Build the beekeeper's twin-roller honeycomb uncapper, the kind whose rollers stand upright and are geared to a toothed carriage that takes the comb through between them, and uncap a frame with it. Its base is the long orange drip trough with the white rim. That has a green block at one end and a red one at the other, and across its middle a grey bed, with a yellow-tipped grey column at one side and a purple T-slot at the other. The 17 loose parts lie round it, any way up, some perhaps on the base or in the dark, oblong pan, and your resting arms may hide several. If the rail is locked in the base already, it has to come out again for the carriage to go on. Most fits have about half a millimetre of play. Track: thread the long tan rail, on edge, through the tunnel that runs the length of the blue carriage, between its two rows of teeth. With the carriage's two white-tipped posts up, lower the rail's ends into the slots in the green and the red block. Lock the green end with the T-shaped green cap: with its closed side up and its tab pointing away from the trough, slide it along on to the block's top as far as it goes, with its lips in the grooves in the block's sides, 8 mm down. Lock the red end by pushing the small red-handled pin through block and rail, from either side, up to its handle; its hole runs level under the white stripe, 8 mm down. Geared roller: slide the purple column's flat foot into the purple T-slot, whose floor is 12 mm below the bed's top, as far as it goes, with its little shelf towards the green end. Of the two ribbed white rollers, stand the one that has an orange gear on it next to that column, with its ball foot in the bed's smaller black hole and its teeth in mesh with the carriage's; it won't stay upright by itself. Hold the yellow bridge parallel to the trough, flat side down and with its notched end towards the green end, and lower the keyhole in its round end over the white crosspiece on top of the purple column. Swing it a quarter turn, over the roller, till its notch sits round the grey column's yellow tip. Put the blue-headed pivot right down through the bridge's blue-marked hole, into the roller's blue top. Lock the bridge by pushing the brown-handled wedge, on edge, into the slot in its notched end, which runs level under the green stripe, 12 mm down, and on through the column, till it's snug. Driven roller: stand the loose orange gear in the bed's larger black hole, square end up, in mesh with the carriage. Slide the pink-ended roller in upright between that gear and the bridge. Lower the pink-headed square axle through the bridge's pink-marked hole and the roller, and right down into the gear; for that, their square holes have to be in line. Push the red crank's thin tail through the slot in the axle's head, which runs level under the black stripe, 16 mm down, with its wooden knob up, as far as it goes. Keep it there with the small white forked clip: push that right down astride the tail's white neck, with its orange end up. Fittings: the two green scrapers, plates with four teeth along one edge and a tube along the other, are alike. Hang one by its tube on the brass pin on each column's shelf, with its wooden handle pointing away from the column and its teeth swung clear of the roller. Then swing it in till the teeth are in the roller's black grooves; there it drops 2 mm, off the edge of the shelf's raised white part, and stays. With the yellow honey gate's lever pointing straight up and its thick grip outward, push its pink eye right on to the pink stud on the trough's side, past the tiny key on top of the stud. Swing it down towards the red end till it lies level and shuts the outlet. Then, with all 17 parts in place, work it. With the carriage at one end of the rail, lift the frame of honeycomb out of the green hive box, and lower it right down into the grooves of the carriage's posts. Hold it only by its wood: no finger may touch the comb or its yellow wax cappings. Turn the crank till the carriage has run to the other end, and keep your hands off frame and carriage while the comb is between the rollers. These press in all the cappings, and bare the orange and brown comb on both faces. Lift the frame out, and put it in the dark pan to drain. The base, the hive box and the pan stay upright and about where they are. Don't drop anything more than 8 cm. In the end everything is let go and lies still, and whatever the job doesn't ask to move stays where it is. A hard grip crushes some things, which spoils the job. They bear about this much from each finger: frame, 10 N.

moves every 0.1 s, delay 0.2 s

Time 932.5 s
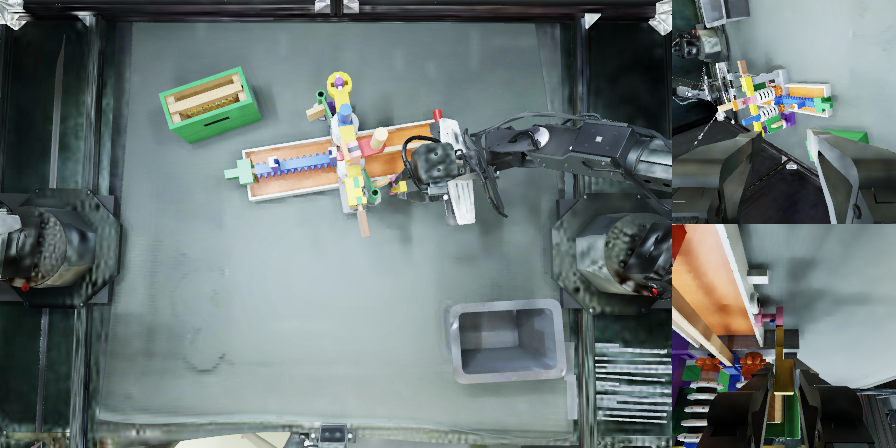C586 R525660279430571488514498401016 L419593257573568501568427494034

R500501497 L508508497499500505500
R500501497 L508508498500500505500
R500501497 L508508497499500504500
R500501496 L508508496499501504500
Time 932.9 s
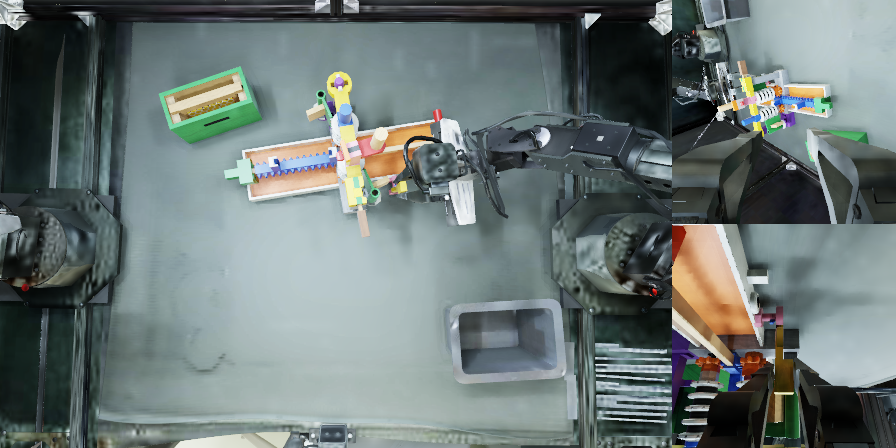C586 R525660279430570489514498401016 L419593257573568502568427495034

R500501497 L508508497499501505500
R500501497 L508508497499500505500
R500501497 L508508498499499504500
R500501497 L508508497499500504500
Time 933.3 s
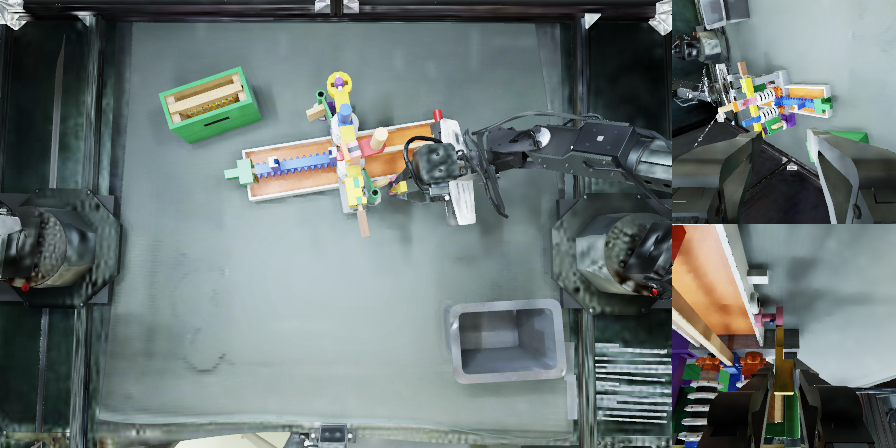C586 R525660279430570489514498401016 L419593257573568502568427494034

R500501497 L508508496499501505500
R500501497 L508508497499501505500
R500501497 L508508497500500505500
R500501497 L508508498499499504500
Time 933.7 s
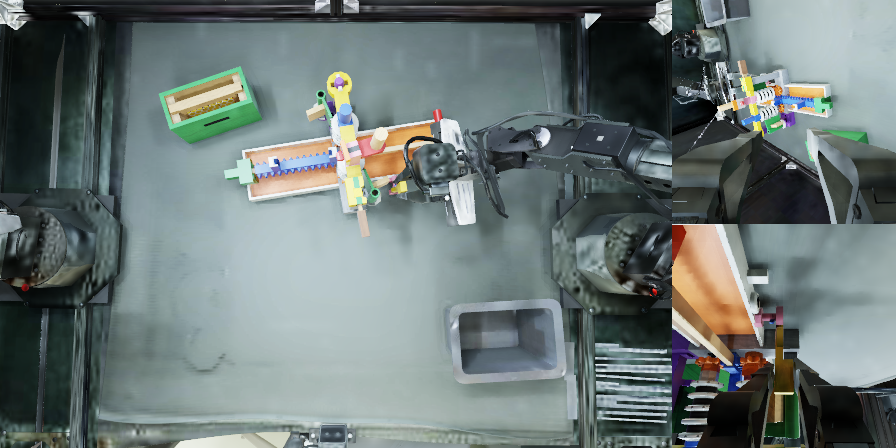C586 R525660279430570489514498401016 L419593257573568501568427494034

R500501497 L508508495499502504500
R500501497 L508508496500501505500
R500501497 L508508498500500505500
R500501497 L508508497499500505500
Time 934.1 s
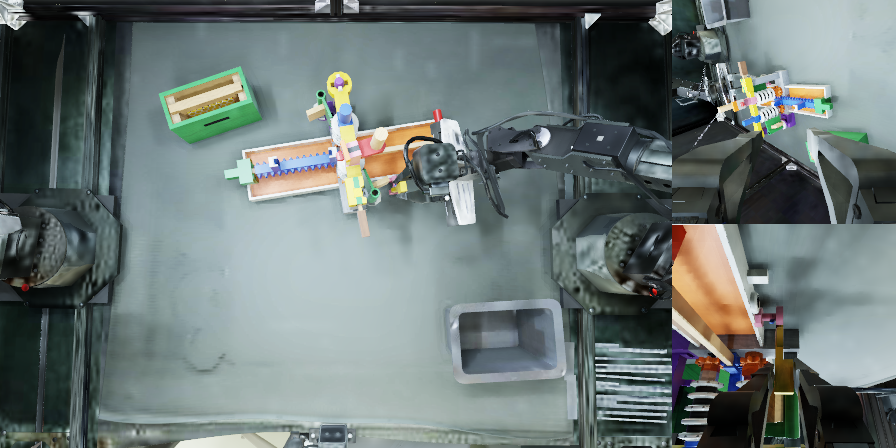C586 R525660279430570489514498401016 L419593257573568501568427494034

R500501497 L508508497499500504500
R500501497 L508508497499500504500
R500501498 L508507497500500504500
R500501497 L508508497500501505500
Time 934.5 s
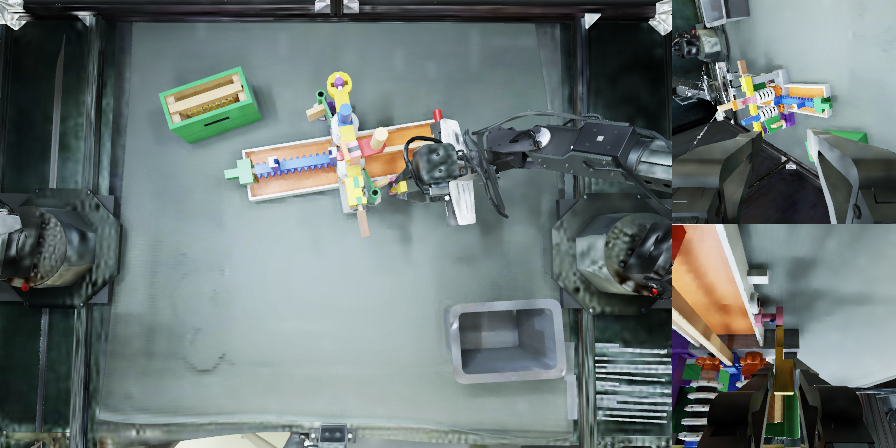C586 R525660279430570489514498401016 L419593257574568501568427495034

R500501497 L507509496500501505500
R500501498 L507508497499500505500
R500501498 L507509497499500505500
R500501498 L507508497499500505500
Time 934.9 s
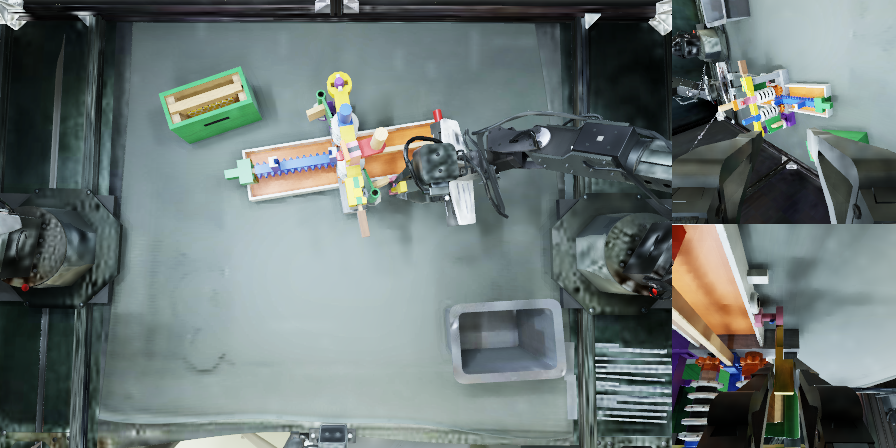C586 R525660279430570489514498401016 L419593257573568501568427494034

R500501498 L508508498500500505500
R500501497 L508508497500501504500
R500501498 L508508497500501504500
R500501498 L508508497500500505500
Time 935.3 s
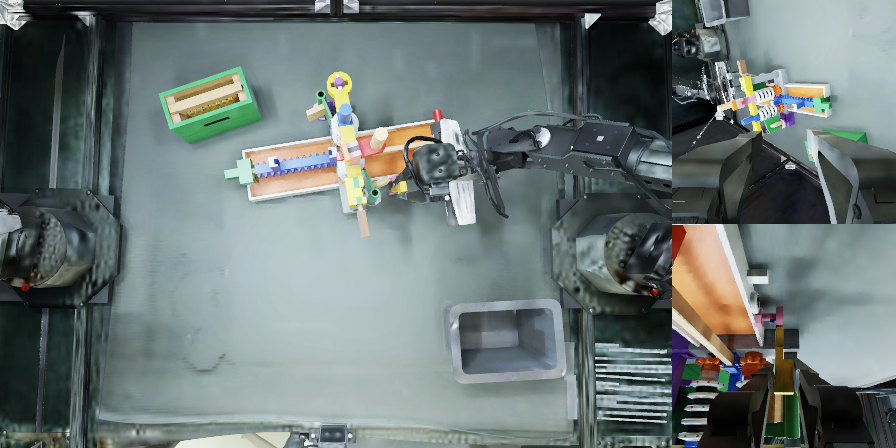C586 R525660279430570489514498401016 L419593257573568501568427494034

L507508497499500505500
R500501498 L508508496499501505500
R500501498 L508508497499500504500
L508507498500500504500
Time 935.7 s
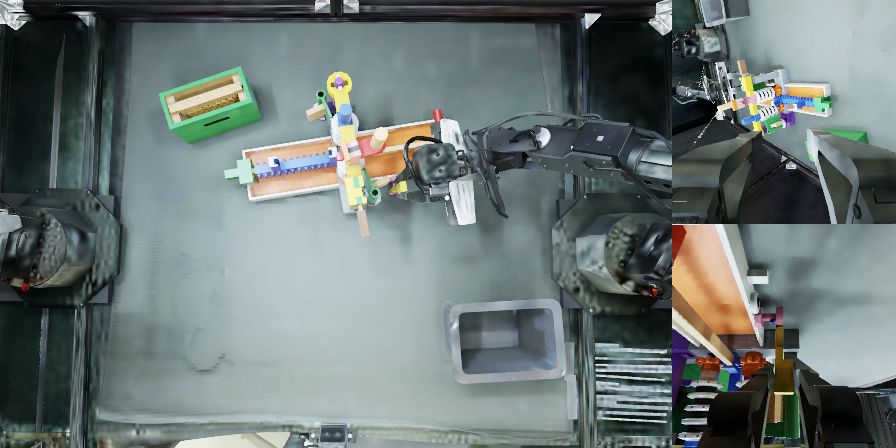C586 R525660279430570489514498401016 L419593257573568501568427494034

L508508497500500504500
L508508497499500505500
R500502501 L508508496499501505500
R500502502500498499490 L507508497499500505500
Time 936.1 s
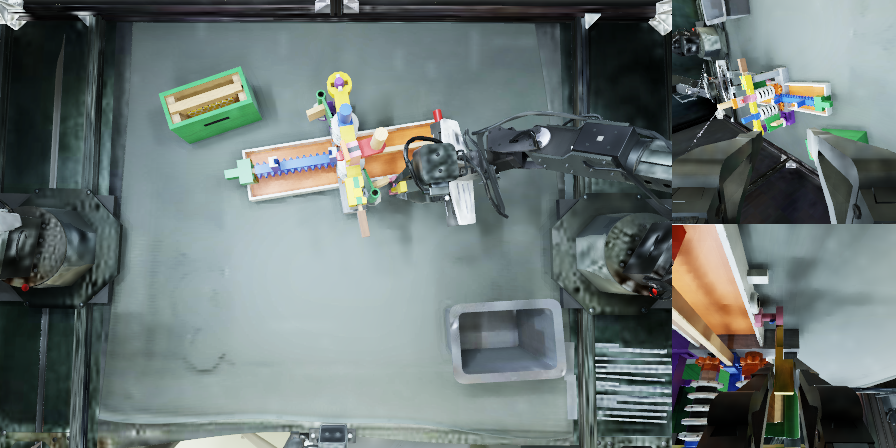C586 R525660279430570489514498401016 L420593257574568501568427494034

R500502502 L508508498499500504500
R499502502 L508508497500501504500
R499502503 L508508498500500505500
R499502503 L508508497499500505500
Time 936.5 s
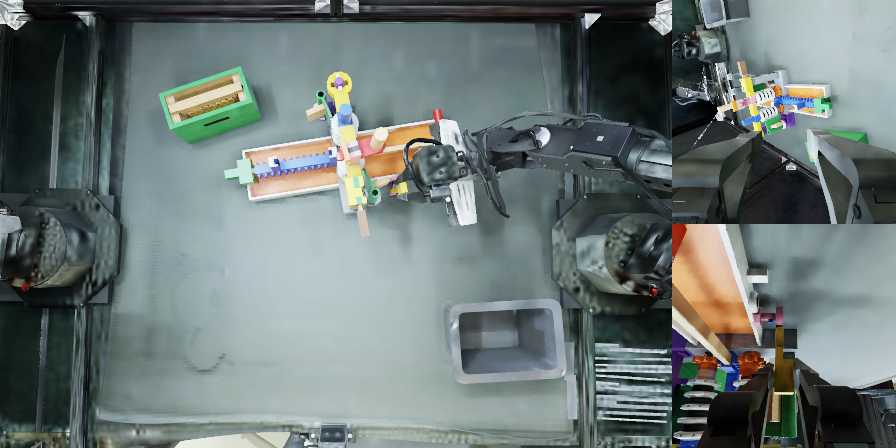C586 R525659278430571487517499401016 L419593257574568501568427494034

R499502503 L508508496499501505500
R499502503 L508508496499500504500
R499502503 L508508497499500504500
R499502503 L508508496499501505500
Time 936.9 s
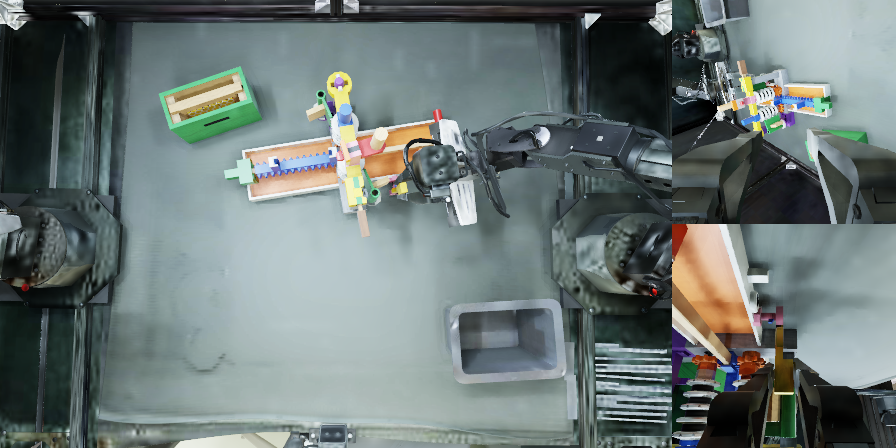C586 R525659278430571487517499401016 L419593257573568502568427495034

R499501503 L508508497500501505500
R500501502 L508508498499500505500
L508508497499500504500
L508508498499500504500
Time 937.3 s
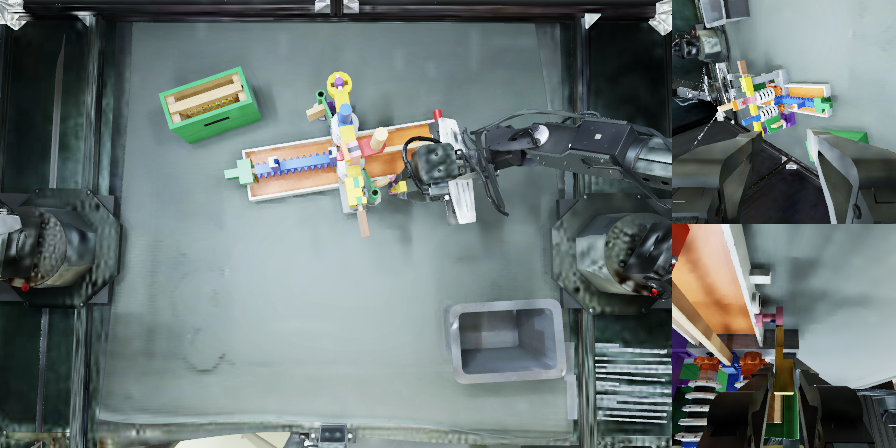C586 R524660279430571487517499401016 L419593257573568501568427494034

L508508497499500505500
L508507497499500504500
L508508497499500505500
L508508496499501505500
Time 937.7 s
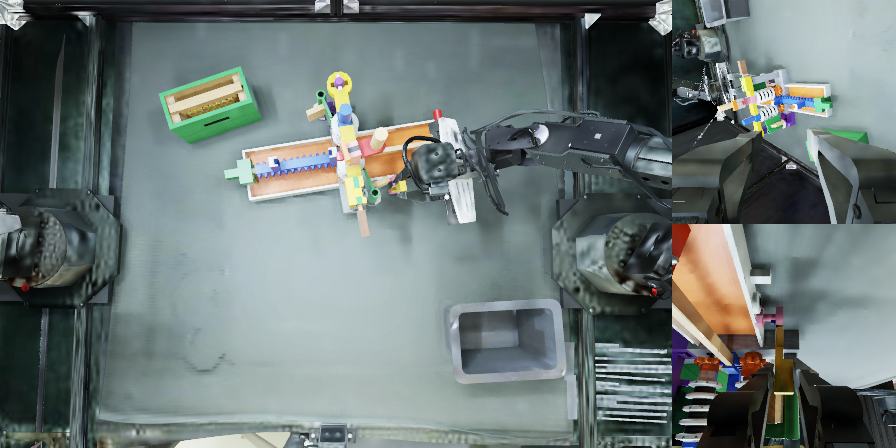C586 R525660279431571487517499401016 L419593257573568502568427495034

L508508496499501505500
L508508497499501505500
L508508497500500505500
L508508498499499504500
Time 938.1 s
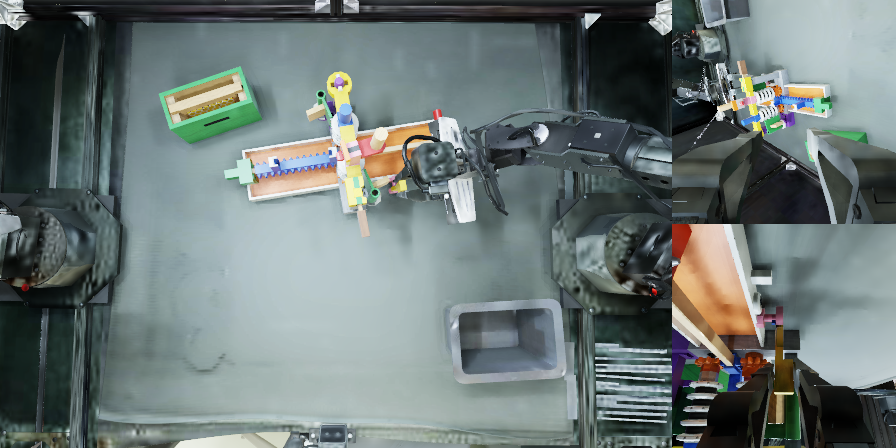C586 R525660279431571487516499401016 L419593257573568501568427494034

L508508495499501504500
L508508497500501505500
L508508498500500505500
L507508498500500505500
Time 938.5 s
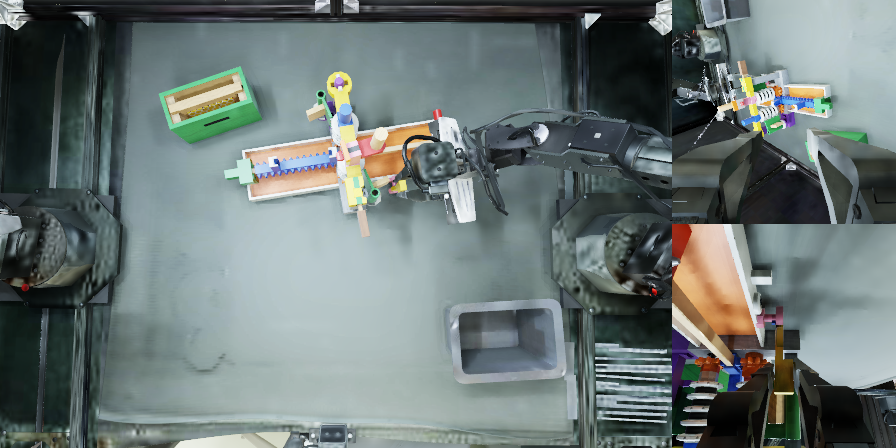C586 R525660279431571487516499401016 L419593257574568501568427495034

L507508497499500505500
L508508497499500504500
R499500502 L508508497499500504500
R499500503500501501490 L508508498500500504500
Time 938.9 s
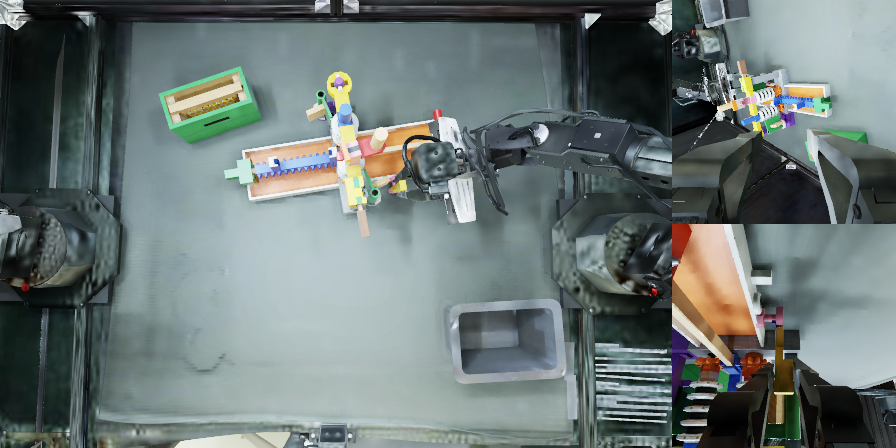C586 R525660279431571487516499401016 L419593257573568501568427494034

R499500505 L508508498500500505500
R499500505 L508508497500501505500
R499501505 L507508497499501505500
R499501505 L507508497499500505500
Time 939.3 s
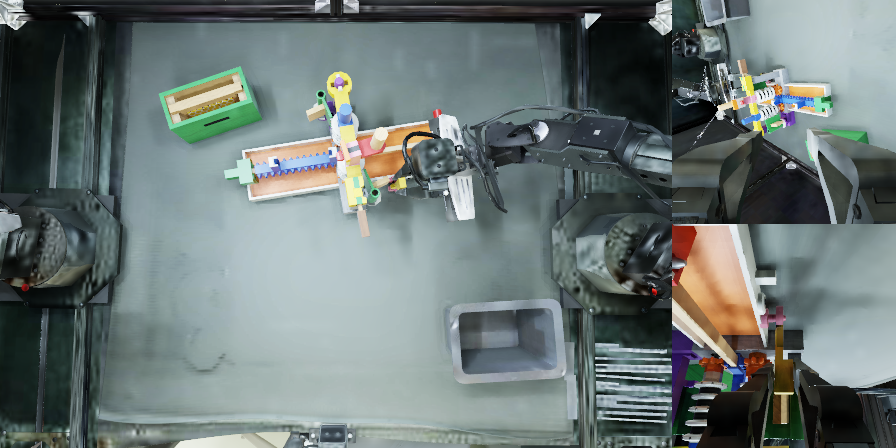C586 R524660281430570488515498401016 L419593257573568501568427494034

R500500500500500500490 L508508499499499504500
R500500500 L508508496499501504500
L508508496499501504500
L508508496499501505500
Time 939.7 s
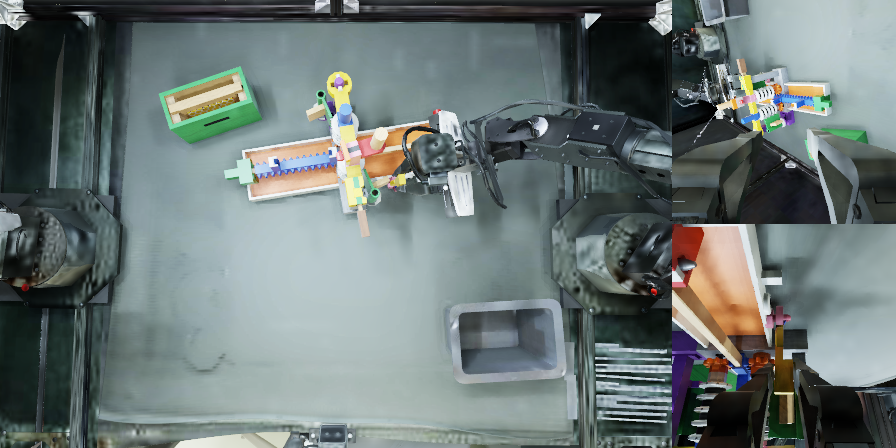C586 R524660282430570488515498401016 L419593257573568502568427494034

L508507496499501504500
R499501500 L508508496499501504500
R500502500 L508508496499501505500
R499502501 L508508497499501505500
R499502502501499499490 L508508497499501505500
R499502502 L508508498499499505500
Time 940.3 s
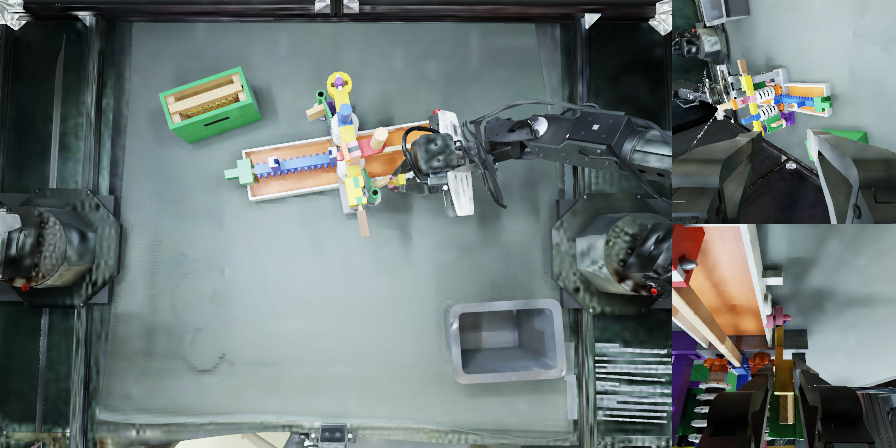C586 R524660282430570488515497401016 L419593257573568501568427494034

R499502501 L508508498499499505500
R499502501 L508508496499501504500
R499502501 L508508496500501504500
R500502500 L508508497500500505500
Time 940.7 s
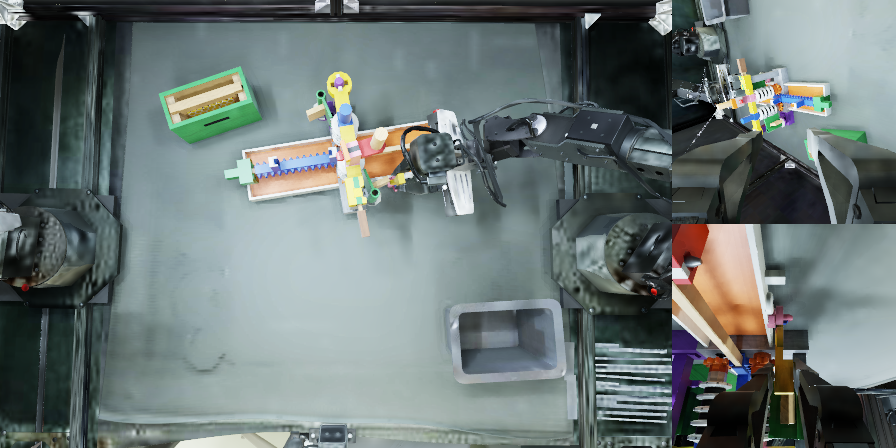C586 R524660282430571488516498401016 L419593257573568501568427494034

R500502500 L508508496499501505500
R500502500 L507508496500501505500
R500502500 L508508498499500504500
R500502500 L508507497499500504500
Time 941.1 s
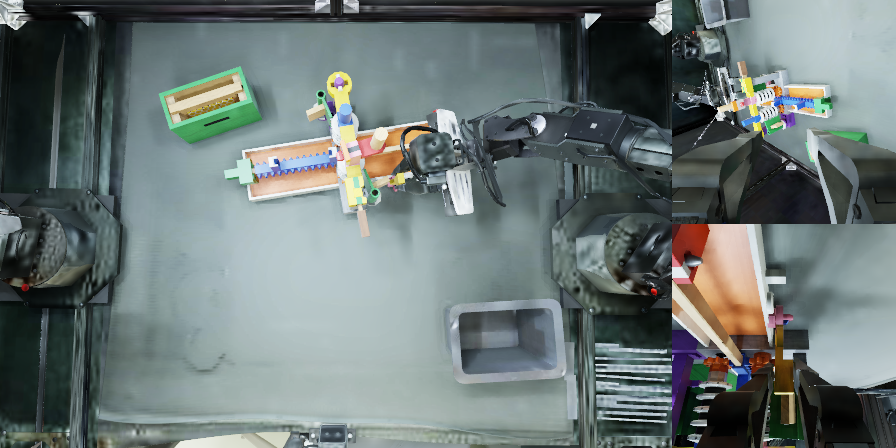C586 R524660282430571488516498401016 L419593257573568501568427494034

R500502501 L508507498499500504500
R500502501 L508508497500500505500
L508508497499500505500
L508508496499501504500
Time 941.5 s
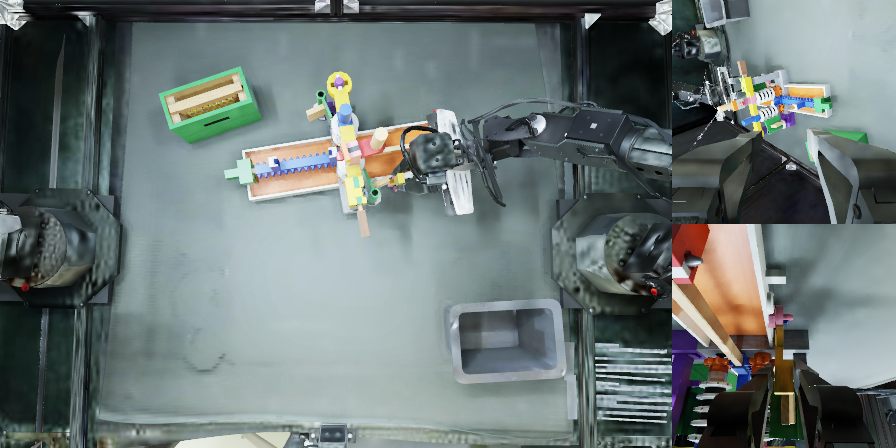C586 R524660282430571488516498401016 L419593257573568502568427495034

L508508497500500504500
L508507498500500505500
L508508496500501505500
L507508496499501505500
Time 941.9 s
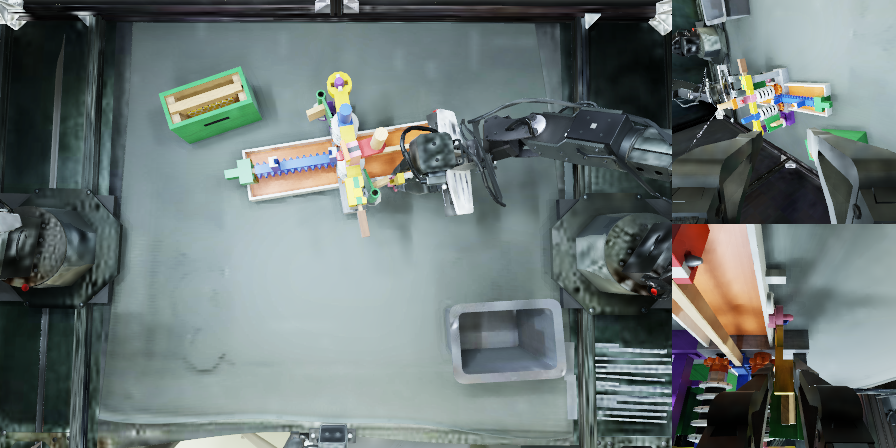C586 R524660282430571488516498401016 L419593257574568502568427494034

L508508496499501504500
L508508497499500504500
R500502500 L508507498499500504500
R500502500 L508508497499500505500
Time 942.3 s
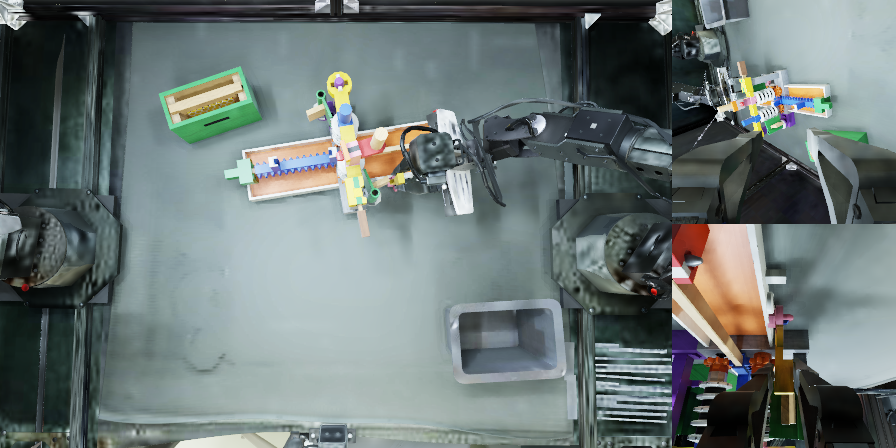C586 R524660282430571488516498401016 L419593257573568501568427494034

L508508498499500505500
R500502501 L508508497499500505500
R500502501 L508508498499500504500
R500502501 L508508497499500504500
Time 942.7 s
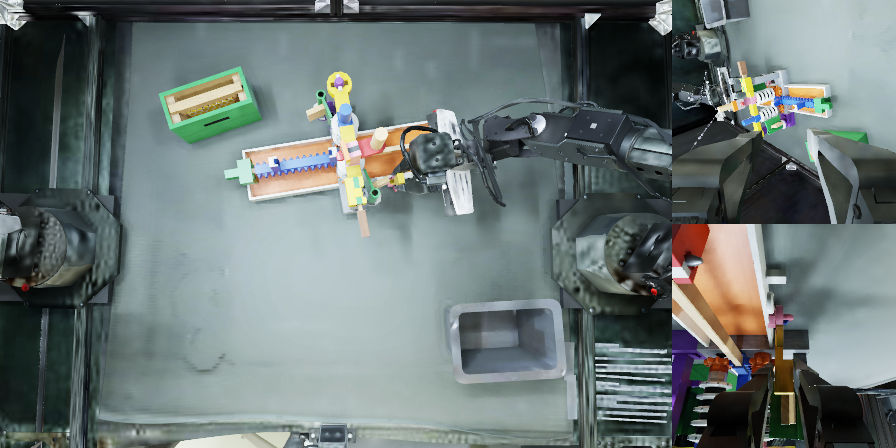C586 R524660282430571488516498401016 L419593257573568501568427494034

R500502500 L508507498500500504500
R501501500 L508508497500500505500
R501500500 L508508496499501505500
R501500501 L507508496499501505500
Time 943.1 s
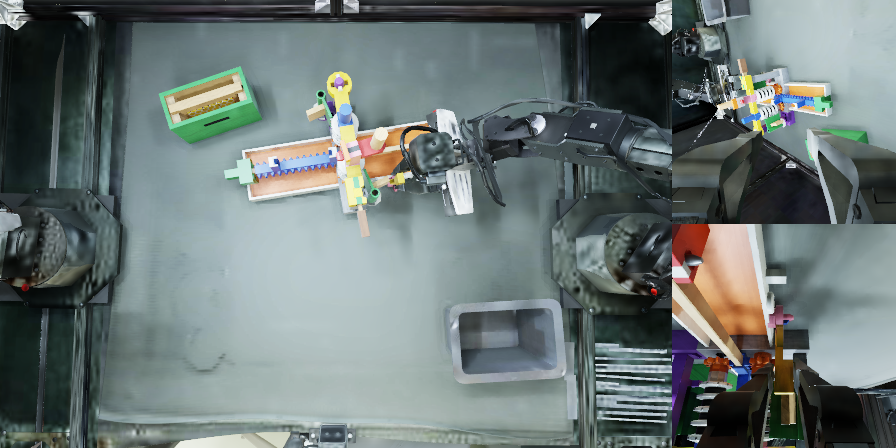C586 R524660282430571488516498401016 L419593257574568502568427495034

R501500502 L508508498499500504500
L508508497499500504500
L508507497499500504500
L508508497500501505500
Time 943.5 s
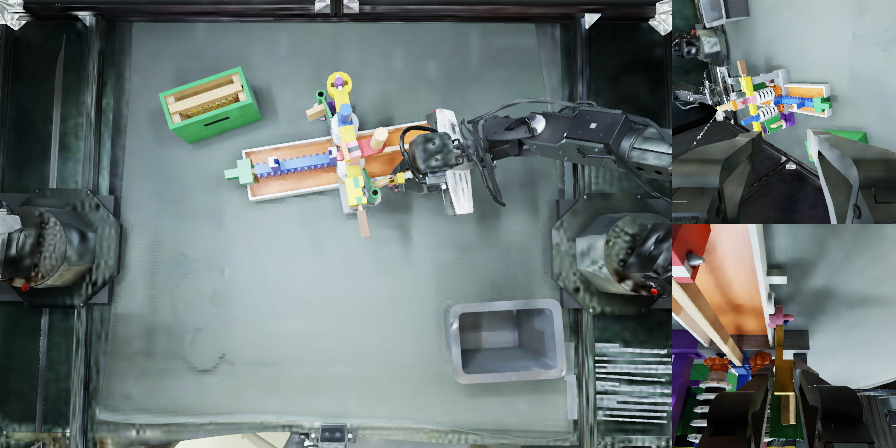C586 R524660282430571488516499401016 L419593257574568502568427495034

L508508496499501505500
L507508496499500505500
L508508497499500505500
L508508496500501504500
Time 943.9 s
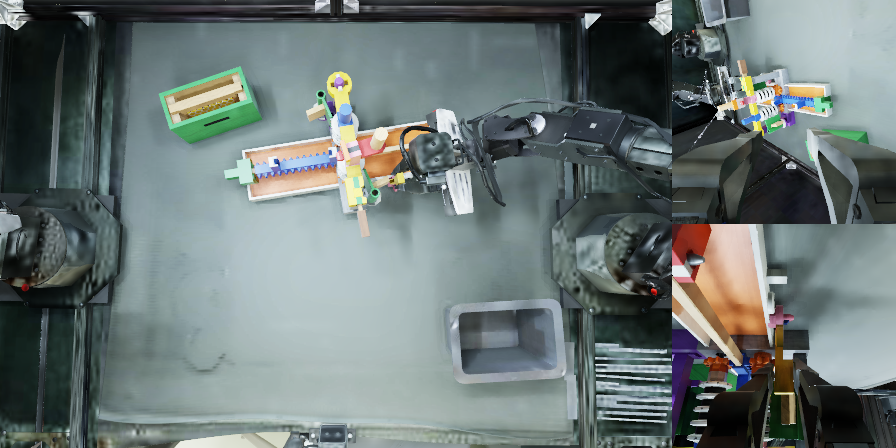C586 R524660282431571487516499401016 L419593257573568502568427495034

L508508497500501504500
L508507496499501504500
L508508496499501505500
L508508497499500505500
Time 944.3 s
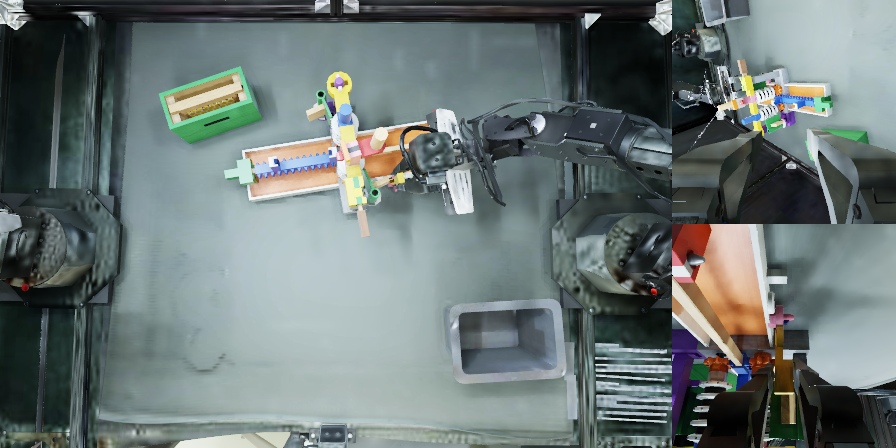C586 R524660282430571487516499401016 L419593257574568501568427494034

L508508498499500504500
L508508497499500504500
L508508498499500505500
L508508497499500505500
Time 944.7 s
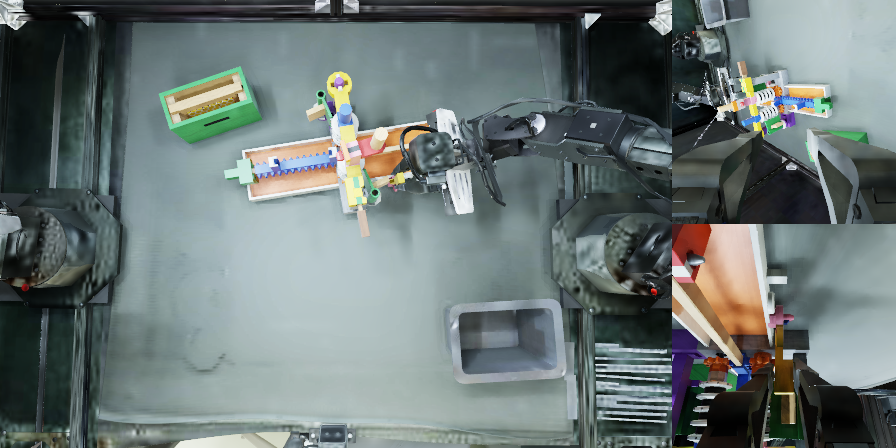C586 R524660282430571487516499401016 L419593257574568501568427494034

L508508498499500505500
L508508498499500505500
L508508498499500505500
L508508497499500505500
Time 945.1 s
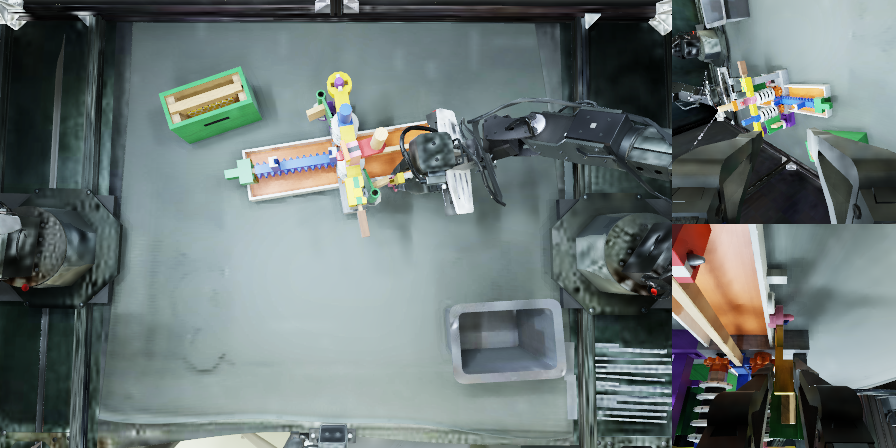C586 R524660282430571487516499401016 L419593257573568501568427494034

L508508497499500504500
L508508497499500504500
L508507496499501504500
L508508497500501505500
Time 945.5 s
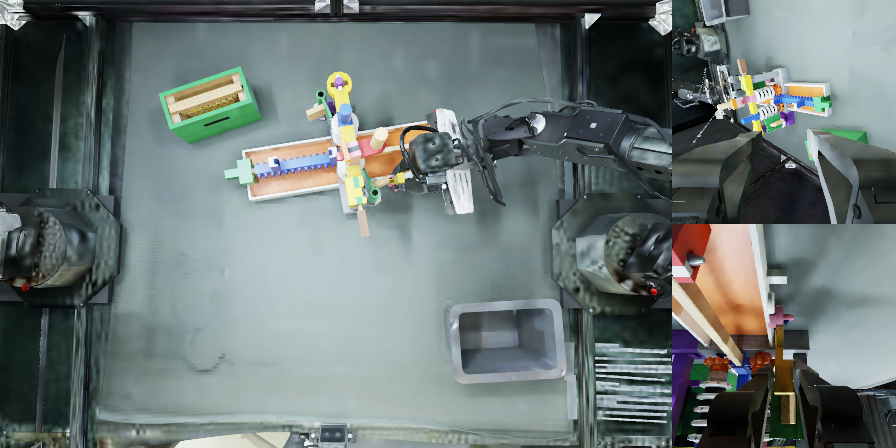C586 R524660282430571487516498401016 L419593257573568501568427495034

L508508497499500505500
L508508497499500505500
L508508497500501504500
L508508496499501504500
L508508496499501505500
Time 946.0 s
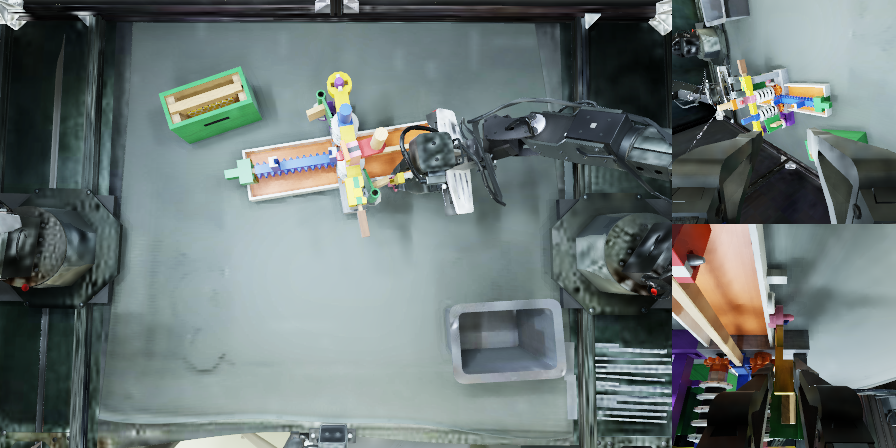C586 R524660282430571487516498401016 L419593257573568502568427494034

L508508497499500505500
L508508498499500505500
L508508497499500504500
L508508498500500504500
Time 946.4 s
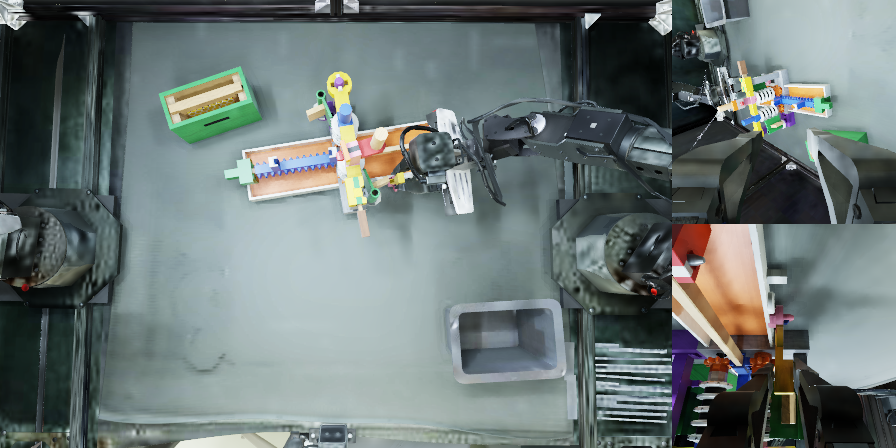C586 R524660282430571487516498401016 L419593257573568501568427494034

L508507497499500504500
L508507496499501504500
L508508497499500505500
L507507497499500504500
